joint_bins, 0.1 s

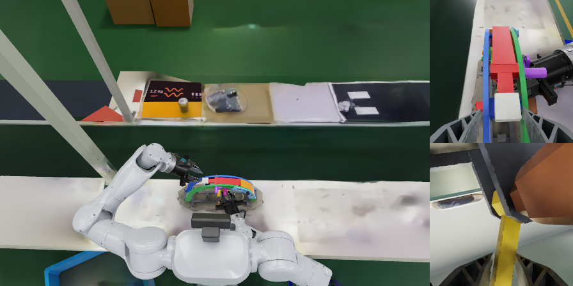R joints 77 50 -143 -116 -151 17 35, 347 -33 129, 93 35 -13, -31 92 24, 16. L joints 45 -29 -47 -113 -34 37 -68, 345 75 280, -1 -73 -68, -100 0 2, 35. Camera -124 -32 1317, 53 4 -85, 3 -100 -2

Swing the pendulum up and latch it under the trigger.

129 128 128 127 123 122 129 47 128 128 128 128 128 128 128 108
